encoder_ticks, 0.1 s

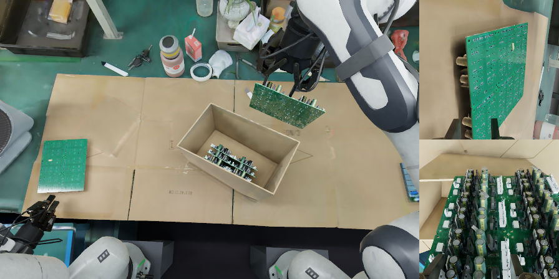R joints 142 -14 -122 -78 5 68 45, 477 -146 473, -38 15 -91, -39 -92 1, 64. L joints 51 17 35 -158 -83 110 74, 206 585 54, 86 -13 -50, 51 5 86, 32. Camera 164 7 1073, 28 1 -96, 4 -100 0
3664,1888,655,1158,2103,2817,2557,64,2626,2237,2452,255,1106,3299,2890,32

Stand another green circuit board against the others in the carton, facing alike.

3644,1993,690,1058,2217,2878,2624,25,2626,2237,2452,255,1106,3299,2890,32
